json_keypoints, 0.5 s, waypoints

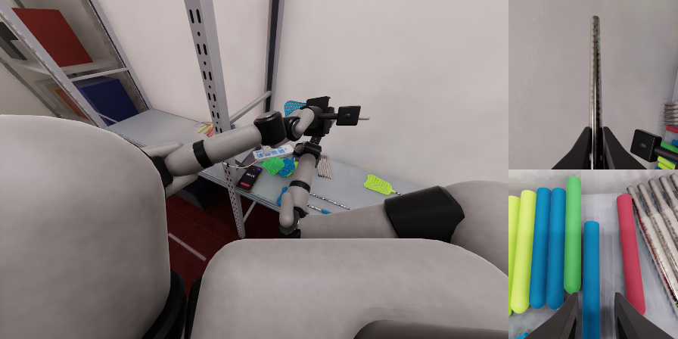R 615 -215 26, 58 -34 -74, -51 -86 0, 23. L 489 -180 320, 48 -83 -27, -48 1 -88, 8. Base. Camera 64 62 530, 70 1 -72, 0 -100 -1
{"right": {"points": [545.5, -174.1, 114.6, 626.3, -196.6, 26.0, 604.2, -233.8, 25.9]}, "left": {"points": [430.8, -79.6, 352.3, 481.8, -179.5, 307.4, 495.4, -179.8, 332.4]}, "base": [0.0, 0.0, 0.000]}

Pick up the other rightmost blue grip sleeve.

{"right": {"points": [547.3, -173.5, 106.1, 628.6, -196.1, 17.9, 605.7, -234.3, 17.8]}, "left": {"points": [430.6, -79.8, 352.5, 483.8, -179.6, 311.1, 493.4, -179.7, 328.7]}}
